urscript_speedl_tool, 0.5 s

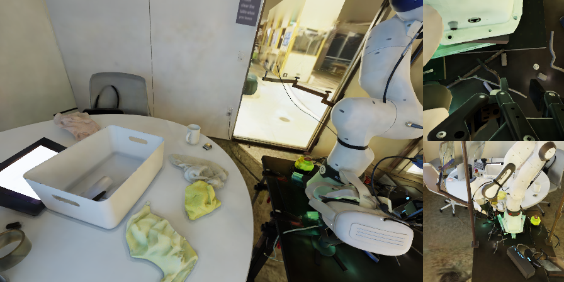R 624 355 289, 12 92 36, 98 -6 -17, 32. Camera 594, 7 53 85, 99 -14 0

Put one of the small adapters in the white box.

speedl(in_tool([-0.009, -0.028, 0.130, 0.12, 0.18, 0.02]), a=5)
rq_move(165)
